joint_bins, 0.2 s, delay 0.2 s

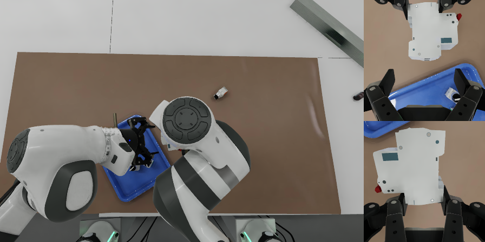R joints 27 15 12 -93 -4 107 -57, 495 -7 199, 0 0 -100, 99 15 0, 46. L joints -30 -10 0 -128 -36 132 76, 478 91 205, 8 -52 -85, -99 -16 0, 87. Camera 461 9 751, 15 -2 -99, 0 -100 2

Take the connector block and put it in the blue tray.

128 128 128 128 128 129 128 17 126 132 125 131 128 132 124 254
